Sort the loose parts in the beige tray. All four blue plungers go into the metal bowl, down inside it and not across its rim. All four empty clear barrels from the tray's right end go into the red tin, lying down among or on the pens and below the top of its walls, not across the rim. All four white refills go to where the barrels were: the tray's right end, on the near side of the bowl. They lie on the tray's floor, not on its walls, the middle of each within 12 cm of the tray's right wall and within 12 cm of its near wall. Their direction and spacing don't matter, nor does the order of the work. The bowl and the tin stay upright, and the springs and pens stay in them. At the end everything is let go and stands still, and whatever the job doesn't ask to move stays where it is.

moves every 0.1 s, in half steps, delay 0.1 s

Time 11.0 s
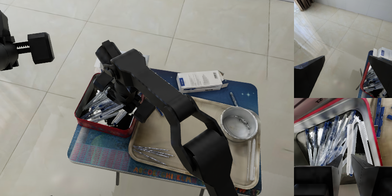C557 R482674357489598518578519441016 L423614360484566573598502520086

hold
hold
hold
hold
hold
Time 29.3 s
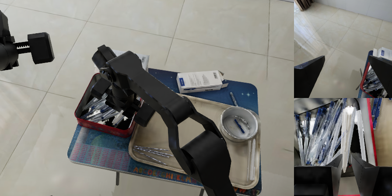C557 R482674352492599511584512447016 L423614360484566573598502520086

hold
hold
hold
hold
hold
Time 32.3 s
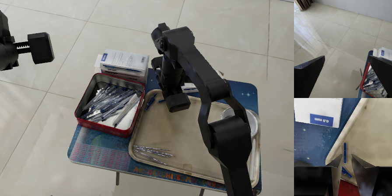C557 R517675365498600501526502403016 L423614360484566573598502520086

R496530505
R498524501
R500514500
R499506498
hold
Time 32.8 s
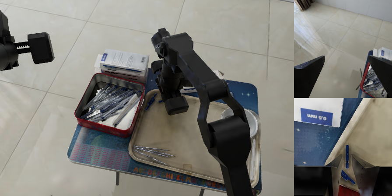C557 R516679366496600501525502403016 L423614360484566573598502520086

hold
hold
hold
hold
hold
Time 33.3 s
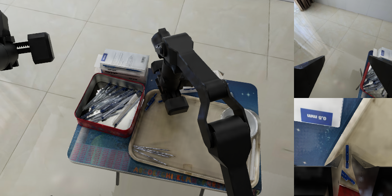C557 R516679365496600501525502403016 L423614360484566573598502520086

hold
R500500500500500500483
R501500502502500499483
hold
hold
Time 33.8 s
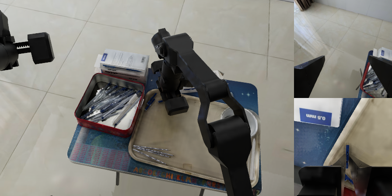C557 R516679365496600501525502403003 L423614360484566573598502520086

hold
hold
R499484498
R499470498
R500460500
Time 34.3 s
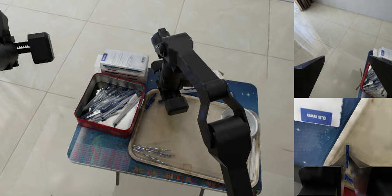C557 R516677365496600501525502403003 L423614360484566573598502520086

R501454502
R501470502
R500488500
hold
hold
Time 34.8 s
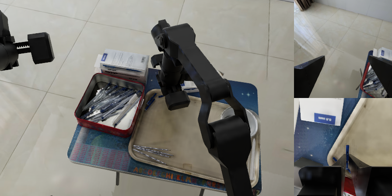C557 R516672365496600501525502403003 L423614360484566573598502520086

hold
hold
hold
hold
hold
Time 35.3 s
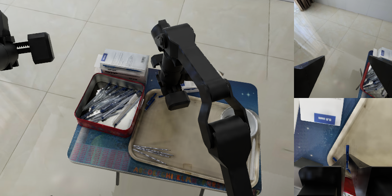C557 R516672365496600501525502403003 L423614360484566573598502520086

hold
hold
hold
hold
hold
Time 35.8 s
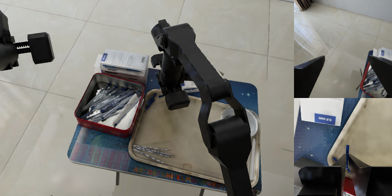C557 R516671365496600501525502403003 L423614360484566573598502520086

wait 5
R511482496
R519466489
R558464469500482500497
R590470453499462498497
R613486444500438496497
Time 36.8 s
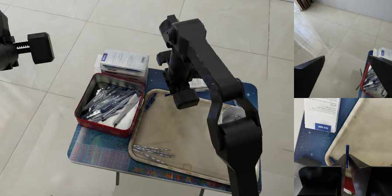C557 R527665360496600501536502407003 L423614360484566573598502520086

R616494440500424496497
R613502440500416496497
R611502441499416494497
R609510442499422494497
R609518442499428494497
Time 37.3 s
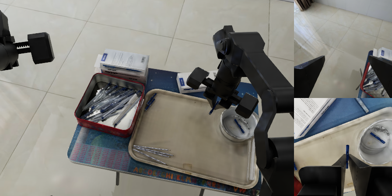C557 R555664346499600499587501451003 L423614360484566573598502520086

R575544462498452497497
R538566483499472498497
R511560496500490500497
R503546498
R500520500500500500514
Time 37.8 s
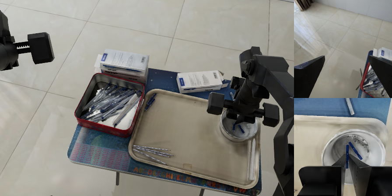C557 R566675340500600498596499473003 L423614360484566573598502520086

R497508499498500501514
R500500500500500500513
R500502500
hold
hold
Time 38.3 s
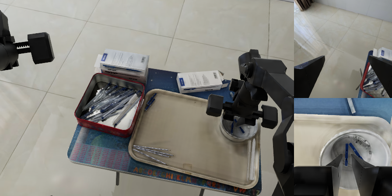C557 R565677341500600498596499473016 L423614360484566573598502520086

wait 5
R499480498
R499458498
R507438473
R515432445
R526464413503500501500
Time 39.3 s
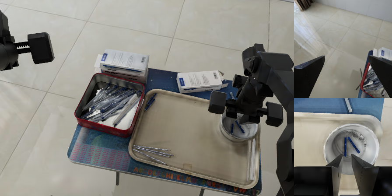C557 R566666335500600498596499473016 L423614360484566573598502520086

R531498394
R525534414503500501500
R515548445
R505546476
R501536495
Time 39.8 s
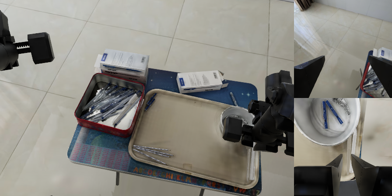C557 R572672318500600501596500472016 L423614360484566573598502520086

R499518503
R500508500
hold
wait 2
R501504497
R500506496
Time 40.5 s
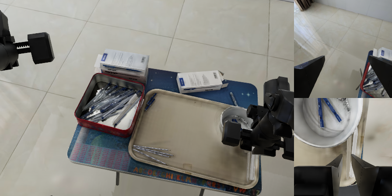C557 R571674318500600501596500473016 L423614360484566573598502520086

R500508496
R499504498
R499506498
R501508497499500498500
R501508497
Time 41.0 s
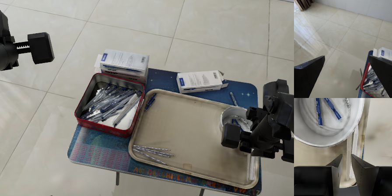C557 R571676317500600501596500473016 L423614360484566573598502520086

R501506497
R499506498
R500508500
R500506500
R500506500
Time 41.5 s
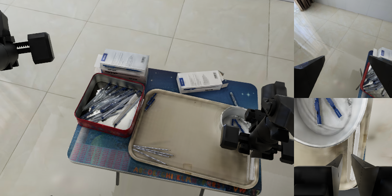C557 R571677317500600501596500473016 L423614360484566573598502520086

R500508500
R500506500
R500506500
R498506501
R498508501
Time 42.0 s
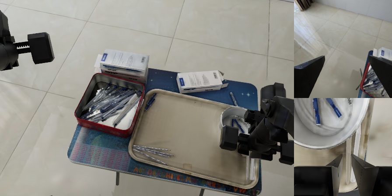C557 R571679317500600501596500473016 L423614360484566573598502520086

R500510500
R502510499
R500500500
R500500500
R500500500
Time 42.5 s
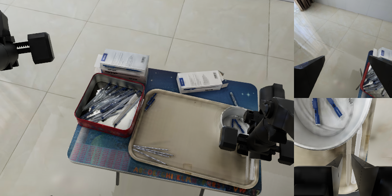C557 R571679317500600501596500473016 L423614361484566573598502520086

R500498500
hold
R503500498
R506500499
R506500499500500500494
R506500499502500499494
R502500499502500499495
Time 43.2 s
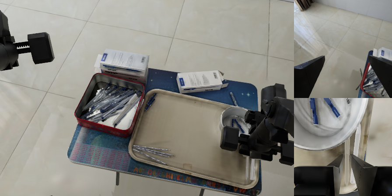C557 R572679317500600501596500472008 L423614361484566573598502520086

hold
hold
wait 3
R500500500500500500492
R502500499498500501492
R500500500500500500495
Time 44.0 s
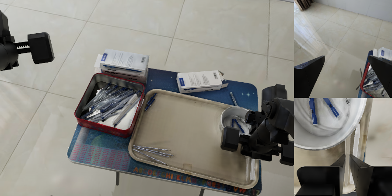C557 R572679317500600501596500473006 L423614361484566573598502520086

R501500502500500500495
R500500500500500500495
R501484497
R500470493
R503460489
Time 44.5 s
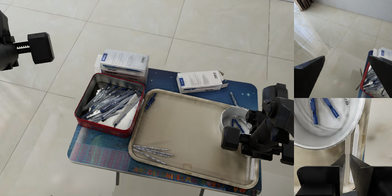C557 R572676316500600501596500472006 L423614361484566573598502520086

R503460485
R501474490
R500492496
hold
hold
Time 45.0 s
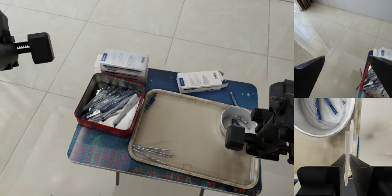C557 R572671314500600501596500472006 L423614361484566573598502520086

R500480500
R500460500
R466450517501502502495
R431452533502506503495
R401470548506512506495
R389488555507516508495
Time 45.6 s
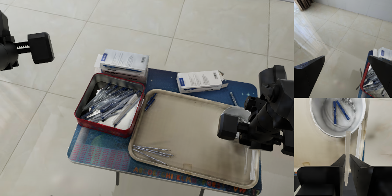C557 R561661320499600503595502469006 L423614361484566573598502520086

R381496557508518509495
R382496559508518509495
R384498560508520509495
R384498560508520509495
R382498559508520509495
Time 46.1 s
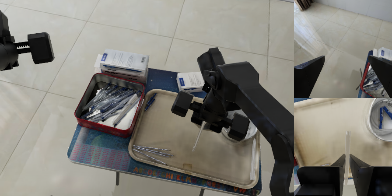C557 R532661335493599510588510455006 L423614361484566573598502520086

R382496559508522509495
R382496559508520509495
R382496559508518509495
R384498560507516508495
R384498560506514506495
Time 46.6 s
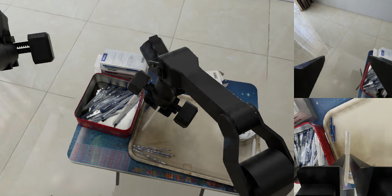C557 R505661348489598517580519443006 L423614361484566573598502520086

R389502555503510505495
R395508551502506503495
R436536532
R474560515
R497558506
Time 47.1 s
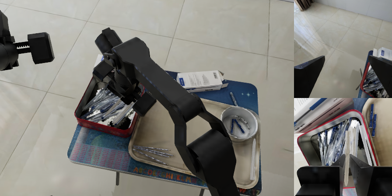C557 R482668359487597520575522438006 L423614361484566573598502520086

R499542503
R498518501500500500514
R500506500500500500512
R500498500500500500511
hold
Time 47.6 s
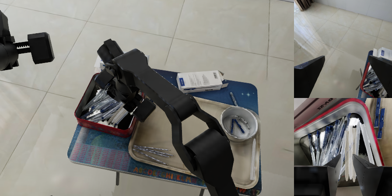C557 R482673359488597520575522438015 L423614361484566573598502520086

hold
hold
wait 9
R500482500
R500466500
R516444504500492496500
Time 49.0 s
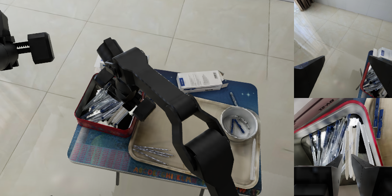C557 R482670359488597520575522438016 L423614361484566573598502520086

R534432511501486490500
R572456525503472485500
R602488536503460477500
R605518539500458477500
R591526533501462478500
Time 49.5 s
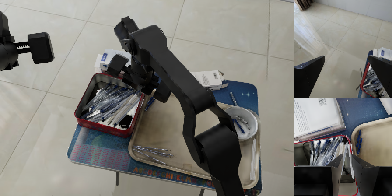C557 R500662366496598519591512460016 L423614361484566573598502520086

R548546519501476486500
R517560509499486491500
R498550501501494497500
R500538500
R500518500
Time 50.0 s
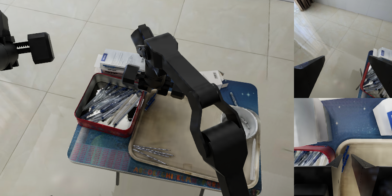C557 R506673368500598519596506472016 L423614361484566573598502520086

R500506500
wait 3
R500504500
R500508500
R501510502
R501508502502502499500
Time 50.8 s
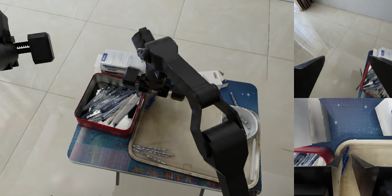C557 R506674369500598520596506472016 L423614361484566573598502520086

R500510500
R501510502
R501508502
R500510500
R502508499
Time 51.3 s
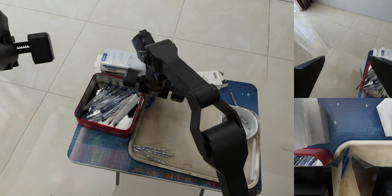C557 R506676369500598520596506471016 L423614361484566573598502520086

R500506500
R500510500
R500508500
R502508499
R503508498
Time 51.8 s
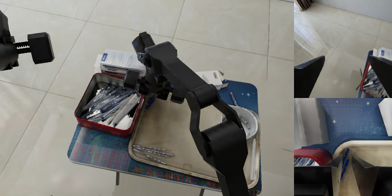C557 R506678369500598520596506471016 L423614361484566573598502520086

R502510499
R500508500
R500510500
R500500500
R500500500
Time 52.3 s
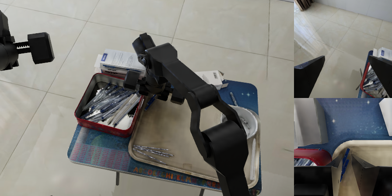C557 R506679369500598520596506471016 L423614361484566573598502520086

hold
hold
hold
R500504500500500500483
R500502500500500500483
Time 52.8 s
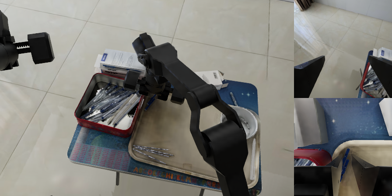C557 R507679369500598520596506471010 L423614361484566573598502520086

hold
hold
hold
hold
R500486500
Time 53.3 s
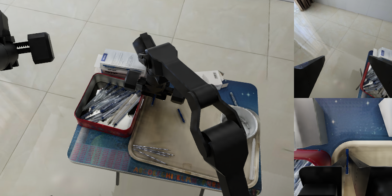C557 R507679369500598521595506471003 L423614361484566573598502520086

R499472498
R500458500
R500454500
R500470500
R500488500
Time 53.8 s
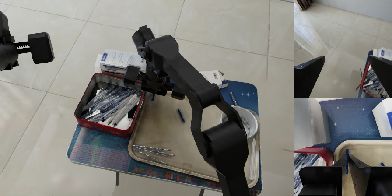C557 R507671369500598520596506471003 L423614361484566573598502520086

hold
R500496500
R500496500
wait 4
R510482497
R520468491
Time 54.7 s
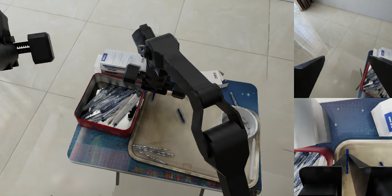C557 R507670368500598520596506471003 L423614361484566573598502520086

R559464475
R591470462
R615486452496500498498
R621494449494500497498
R624500447493502495498
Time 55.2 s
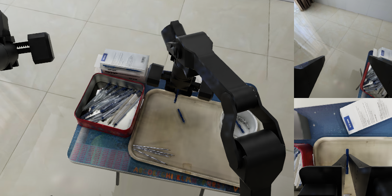C557 R526664361501598519595505471003 L423614361484566573598502520086

R624502447494502497498
R622502448494502497498
R622502448494500497498
R617508451494500497498
R611516452494500497498
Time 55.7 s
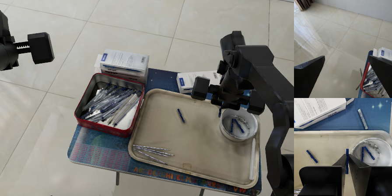C557 R557664348504599513595501469003 L423614361484566573598502520086

R573542470
R539562484
R511556496
R503540498
R500520500500500500515
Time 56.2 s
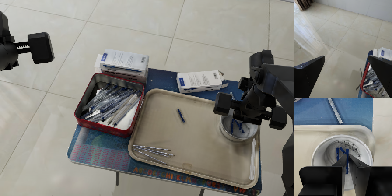C557 R571674342504599511595499469003 L423614361484566573598502520086

R500508500500500500515
R500502500500500500513
hold
hold
hold
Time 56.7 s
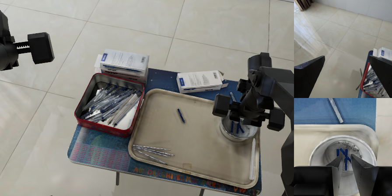C557 R570676342504599511595499469016 L423614361484566573598502520086

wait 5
R500476500
R499454498
R505440460499500498500
R507442420496500500500
R510470386493500500500
R511494371493500500500
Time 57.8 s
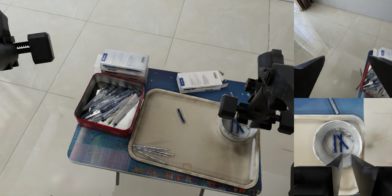C557 R571664329504599509595499469016 L423614361484566573598502520086

R511530395495500499500
R508548426
R503548466
R501540490
R498520501
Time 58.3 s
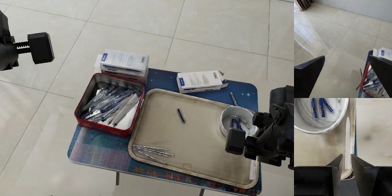C557 R573673313505600507595498469016 L423614361484566573598502520086

R499508498
hold
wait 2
R501502502
R501506502
R500508500502500499500
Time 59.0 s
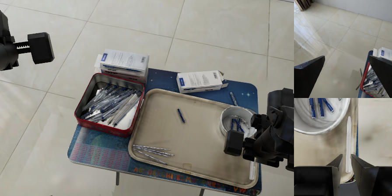C557 R573674313505600507595498469016 L423614361484566573598502520086

R499510498
R500510500502502499500
R500510500
R500508500
R500508500
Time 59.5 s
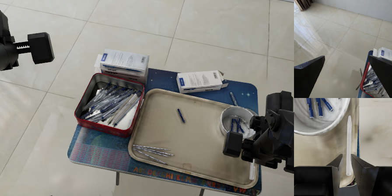C557 R573676313505600508595498469016 L423614361484566573598502520086

R500506500
R500508500
R500510500
R502508499
R499506498
